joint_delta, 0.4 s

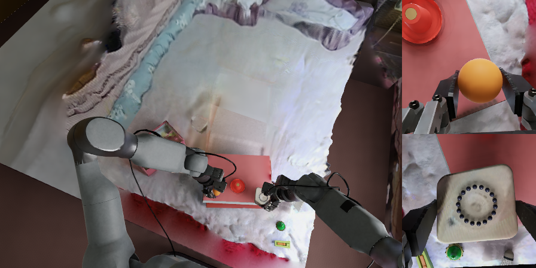R joints 51 48 -111 99 59 -21 -39, 438 -138 190, -1 30 -95, 100 -1 -1, 81. L joints -56 -60 116 -111 -75 20 22, 380 63 194, -1 -31 -95, -100 1 1, 41. Camera 120 29 1289, 41 17 -90, 38 -93 0

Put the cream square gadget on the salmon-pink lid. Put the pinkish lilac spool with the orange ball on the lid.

R464564525403506535467482 L515489507583524466555489
